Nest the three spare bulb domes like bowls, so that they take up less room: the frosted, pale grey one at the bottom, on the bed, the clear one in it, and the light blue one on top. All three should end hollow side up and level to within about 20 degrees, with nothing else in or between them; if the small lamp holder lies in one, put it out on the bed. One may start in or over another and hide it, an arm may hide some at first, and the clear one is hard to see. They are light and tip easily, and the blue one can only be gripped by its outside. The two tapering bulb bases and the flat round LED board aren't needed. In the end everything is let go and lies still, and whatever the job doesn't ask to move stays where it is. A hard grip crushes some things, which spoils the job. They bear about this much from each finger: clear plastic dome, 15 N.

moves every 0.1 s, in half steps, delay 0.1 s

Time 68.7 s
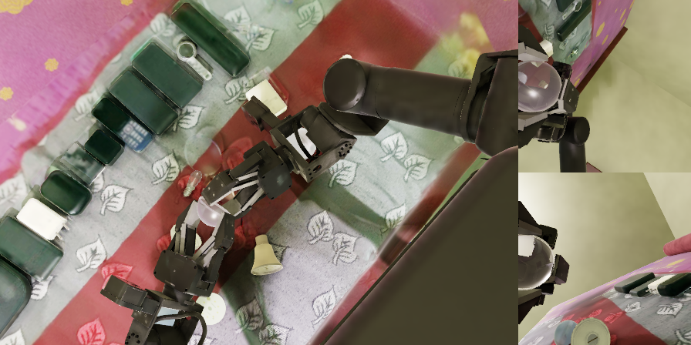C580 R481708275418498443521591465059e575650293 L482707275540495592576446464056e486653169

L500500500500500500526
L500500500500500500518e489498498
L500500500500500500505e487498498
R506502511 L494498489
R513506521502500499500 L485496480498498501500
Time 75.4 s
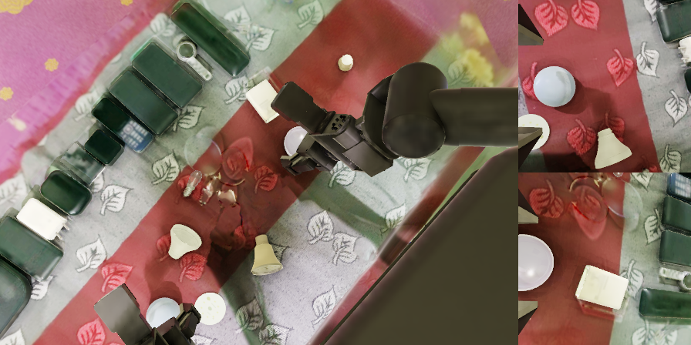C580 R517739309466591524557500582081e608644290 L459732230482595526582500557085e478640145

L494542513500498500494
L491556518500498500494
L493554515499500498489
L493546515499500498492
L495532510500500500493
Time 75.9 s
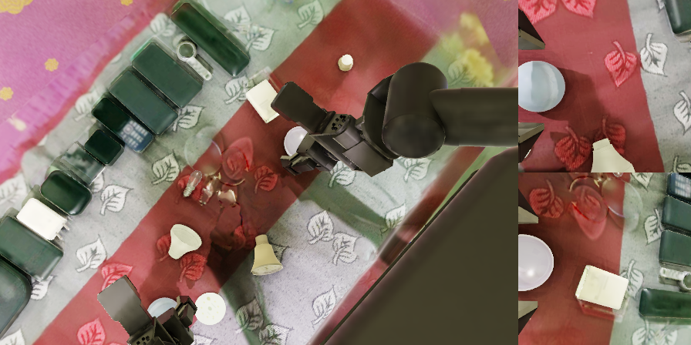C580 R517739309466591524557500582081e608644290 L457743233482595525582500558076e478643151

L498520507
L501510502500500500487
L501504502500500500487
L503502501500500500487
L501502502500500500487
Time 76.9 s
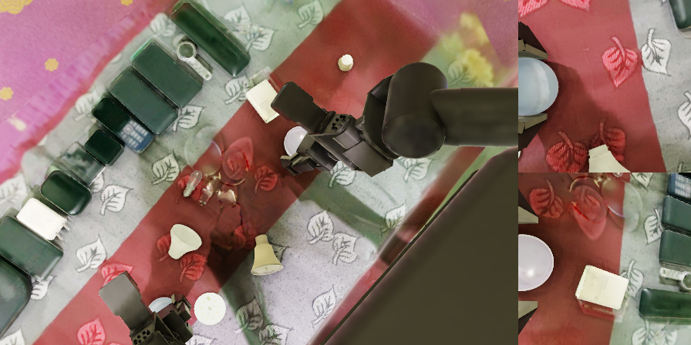C580 R517739309466591524557500582081e608644290 L456746234482595526582500558060e478645154

L502478499500500500504
L499456498
L497442497
L497446499
L499454498
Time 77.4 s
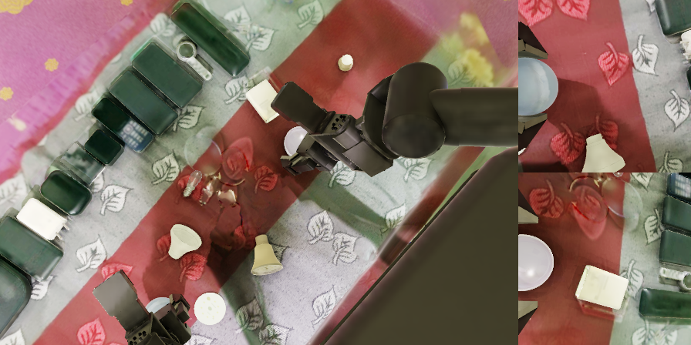C580 R517739309466591524557500582081e608644290 L456737235482595526582500558060e478643151

L499474496
L497492497
L501500496
L501500496
hold
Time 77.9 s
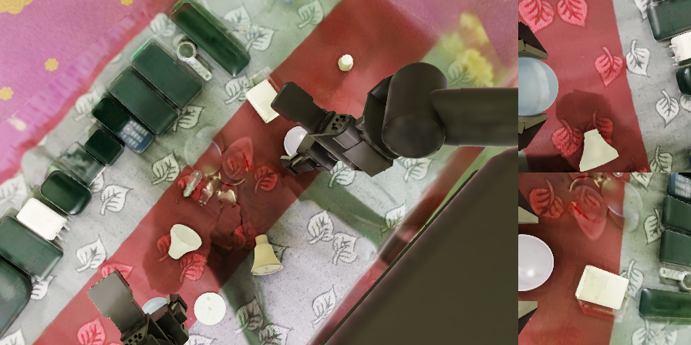C580 R517739309466591524557500582081e608644290 L456733235482595526582500558060e477642149

hold
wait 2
R503484497 L504498505504502499500
R505468496 L506494513509504497500
R506452494494500502500 L515488525521508493500
R505444490489502504500 L522484533527510493500
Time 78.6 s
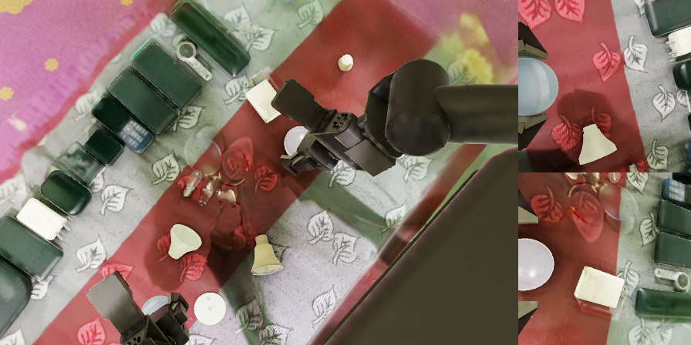C580 R517734308465591523557502582081e610643290 L457731237485594532583495556060e477641148

R499456490482504508500 L524482534531512491500
R493472486472504512500 L529480536533514491500
R490482484468504511500 L526480533533514493500
R487486486468504513500 L529482535533512491500
R485488488468506513500 L526484533530512490500
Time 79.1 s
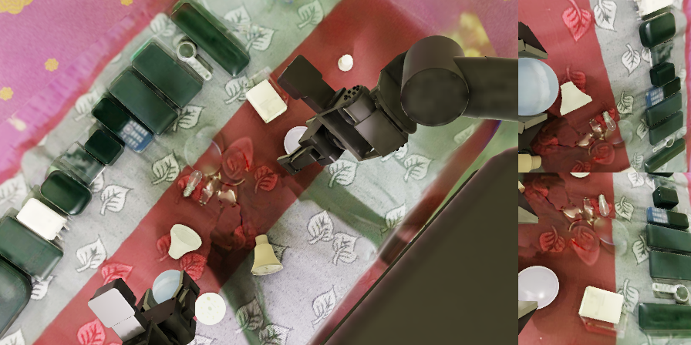C580 R514725303456590502559527576081e614640293 L464725247497580560587473541060e475637143

R488488489468506513500 L527484535533514491500
R486488490468504513500 L524484534533512493500
R487490487468504513500 L525484536533512491500
R486490490467506514500 L526482540532512489500
R485490486466506512500 L523480541533512491500
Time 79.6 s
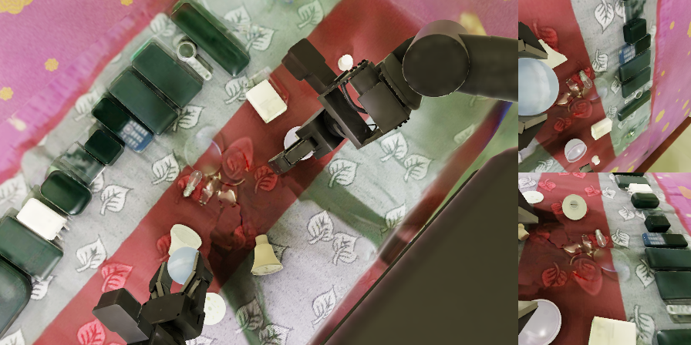C580 R510721298444579477556557560081e612640295 L470720257512557581587455519060e477638144

R483488487468506513500 L524480540535512492500
R480488484467506514500 L524480540535512490500
R483490482466506512500 L525482542533512491500
R482488485467504514500 L521480543533512493500
R483488482467504514500 L523480543535512490500
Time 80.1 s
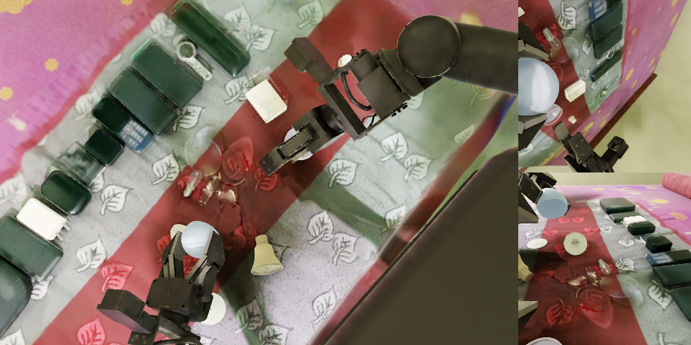C580 R505717293433560457549580535081e608642296 L477713267526527593583445492060e481645152

R481490483467506514500e469516496 L523480543535512490500
R483490481465506514505e465518495 L523482541531510491500
R481488483467504514505 L520482540529510492500
R481488483467504514500 L512486530521508495500
R481488481464504512500 L506492523514504497500
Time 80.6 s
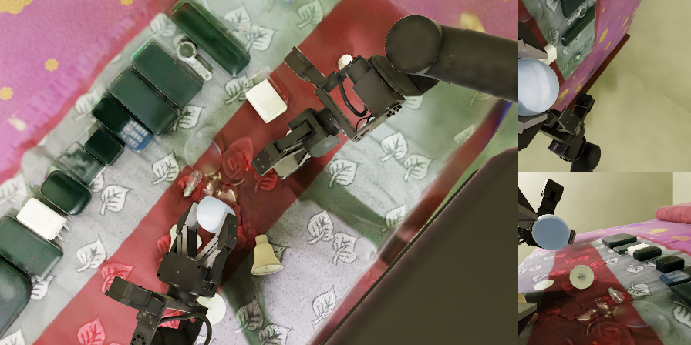C580 R500713289424534445537593505085e600645296 L483708276537497593577445468060e486652167

R483492481468504511500 L504496511506502498500
R482492485472504512500 L502498506
R489494487479502507500
R492496490485502505500
R492494490485502505500
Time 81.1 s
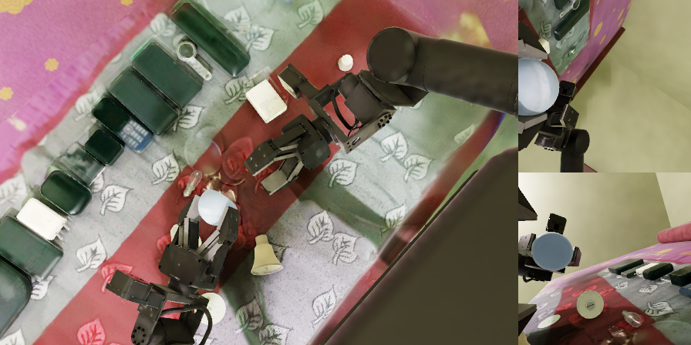C580 R496710286419511443527594480085e590647297 L484707278538493592576445465060e486654171

R494498487485500505500
R492496490485500505500
R496498493492500503500
R496498493492500503500
R495498491489500504500
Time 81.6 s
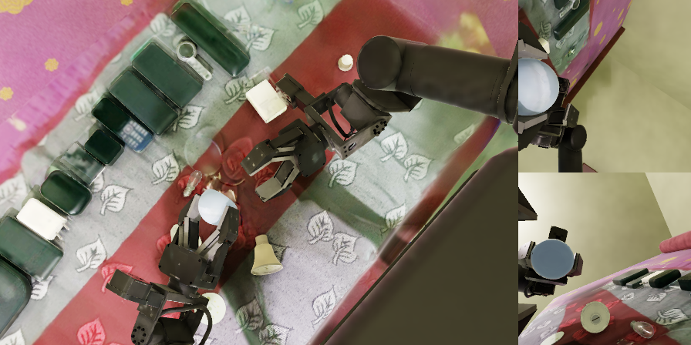C580 R495709284418501443522592469085e585648297 L484707278538493592576445464060e486654172

R495500491494500502500 Le488498502
R499500496 Le488498502
hold
R504502499
R504504499
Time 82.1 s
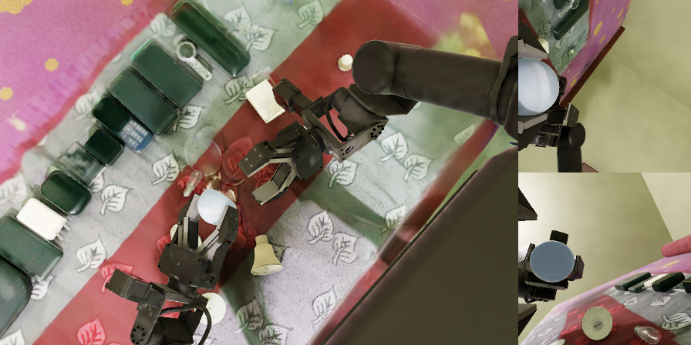C580 R494708283418497444521591465085e583648297 L483707278539493592576445464060e485653171

R504502499
R504502499
hold
hold
hold
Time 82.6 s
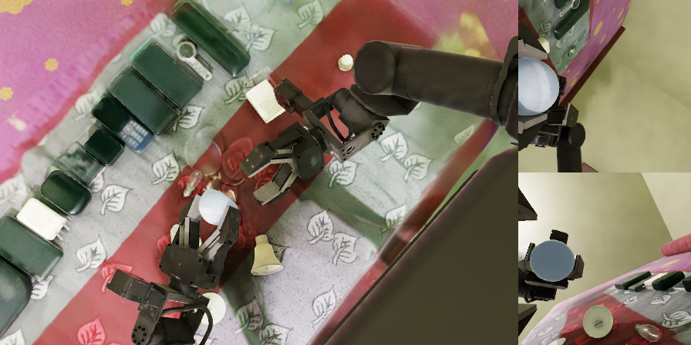C580 R494708283418498444521591465085e583648297 L484707278538493592575445464060e485653171

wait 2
R487500494
R477500489
R456496477498500501494
R442496471498500501494
R444494473499500503489
R455494480501500502492
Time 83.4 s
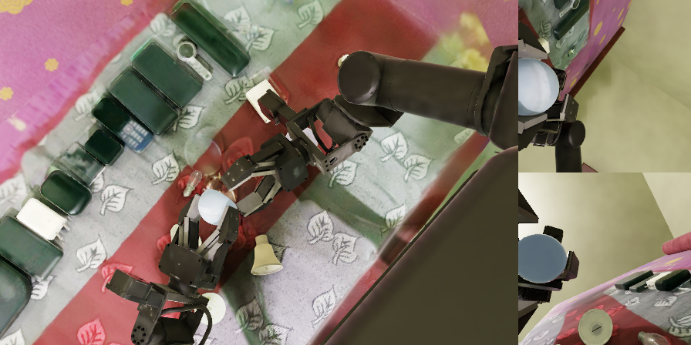C580 R486709278418498443522591465079e578650295 L484707278538493592576445464060e485653171

R469498485500500500494
R480496490
R489498498500500500487
R494498500501500502494
R494498500501500502487
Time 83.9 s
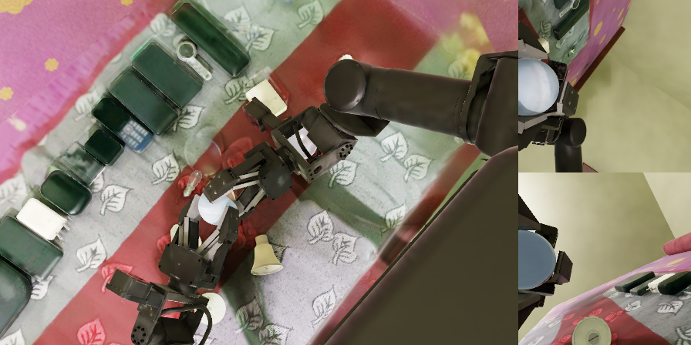C580 R481708275418497443521591465064e574650293 L484707278538493592576445464060e485653171

R495498498500500500487
R496498499500500500487
R497498499500500500487
R497498499500500500494
R497498499500500500494
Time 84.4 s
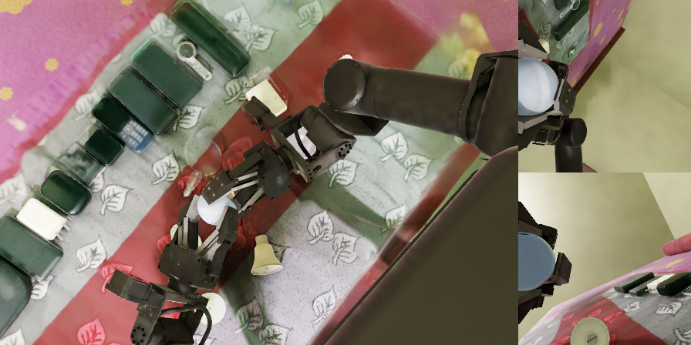C580 R481708275418498443521591465058e574650293 L483707278538493592576445465060e485653171

R497498499500500500494 L502500499502500499522
R499498498500500500504 L502500499502500499522
L501500502500500500516
L500500500500500500505e489498499
R508504512 L490498489
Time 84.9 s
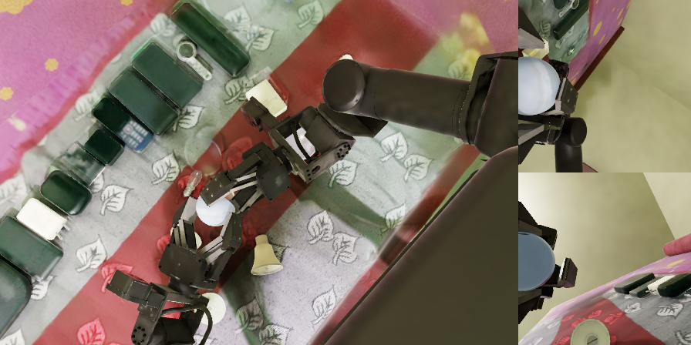C580 R480708275418497443521591465058e575650293 L484707278538493592575445464080e485653171

R516508522502500499500 L481498477
R522512528511498496500 L462498464
R525510529516496492500 L450502454
R524506526513498495500 L450506458
R526508521520498491500 L448510461
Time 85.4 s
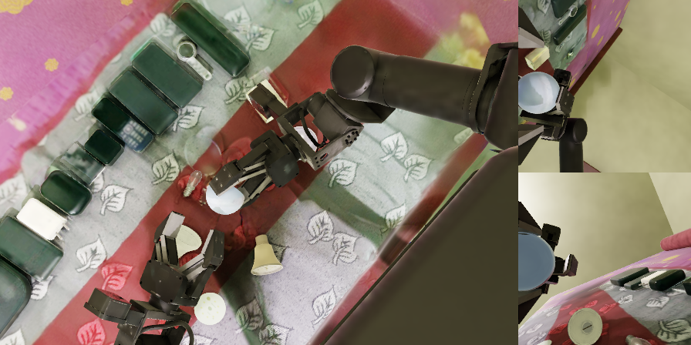C580 R484710280419504442524593472058e578649296 L476707271539492592575445464081e480652168

R529514517532496487500 L442510461
R522504514519498493500e545492508 L458508476
R521504512519498493500e541490507 L480504490
R529512511530494488500 L490502495
R534508518533496486500 L490500495
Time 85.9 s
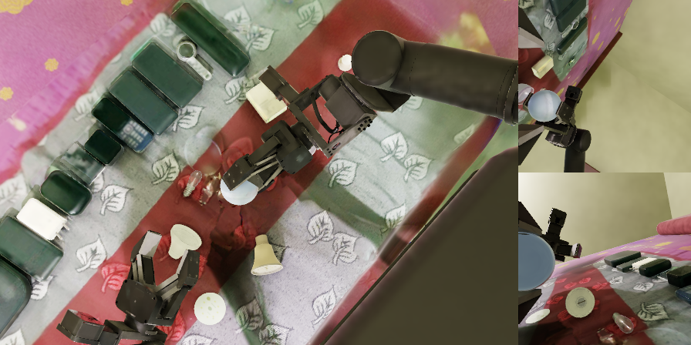C580 R490712284422524443534594493058e590648296 L467708265539493592575445464081e477651167

R534510518533496486500 L493500498
R533508516533494486500 L496500499
R531508517533494486500
R532508519533494486500
R534510518533494486500
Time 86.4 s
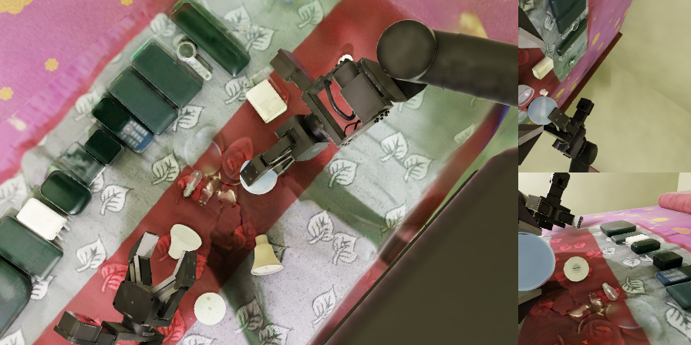C580 R498715288429551451546586523058e602644296 L467708264539493592576445464081e477651167

R532510519533496486500
R533508516535496486500
R532508514533494486500
R531508515533494486500
R532508519533494486500
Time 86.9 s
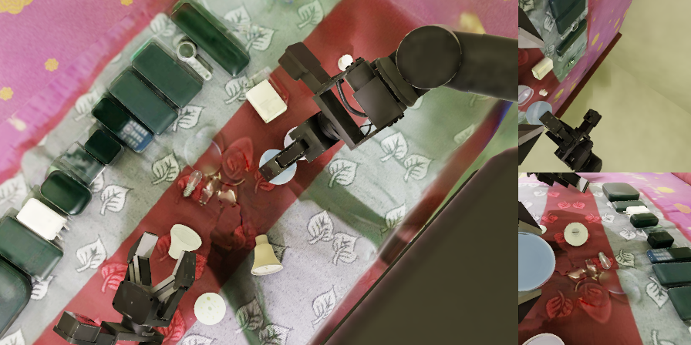C580 R507719294441575470555565553058e611641295 L466708264538493592576445464081e477651168

R531508517533494486500
R531508517533494486500
R531508510532494487500
R532508512533494486500e518496483
R532508512533494486500
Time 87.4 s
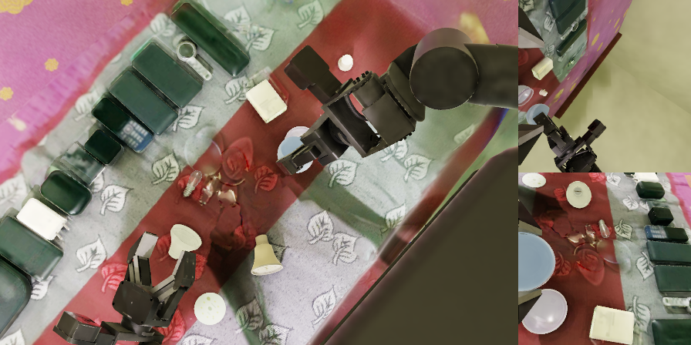C580 R514721299451587491559540570058e616638293 L466708264538493592576445464081e477651168

R527506510530496488500
R524506509526496489500
R519506506520496491500
R516504505516496492500
R515504506514496493500
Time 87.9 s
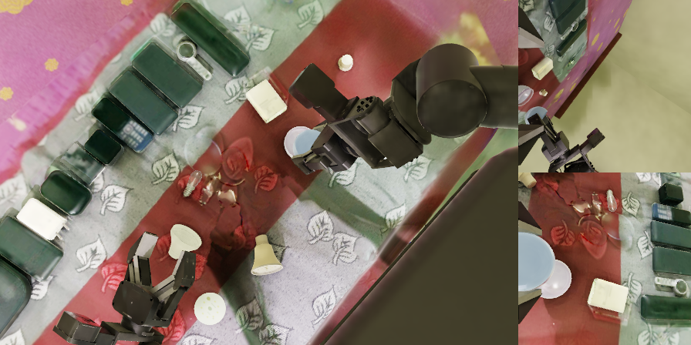C580 R520723302461591511559515579058e618638291 L466708264538493592576445464081e477651168

R512504504513498494500
R512502504511498496500
R509502501509498497500
R510502503509498495500
R510502505511498496500
